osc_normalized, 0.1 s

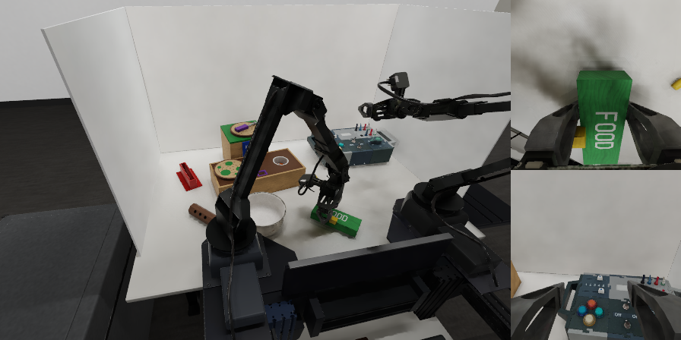R 350 -264 317, 95 7 -29, 7 -100 -1, 69. L 132 -50 33, -1 -1 -100, 69 -72 0, 58. Camera -402 323 664, 79 -17 -59, -21 -98 0

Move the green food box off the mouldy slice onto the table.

[0.000, 0.000, 0.000, 0.000, 0.000, 0.000, -1.00, -0.001, -0.003, -0.020, 0.000, 0.000, 0.000, -0.36]
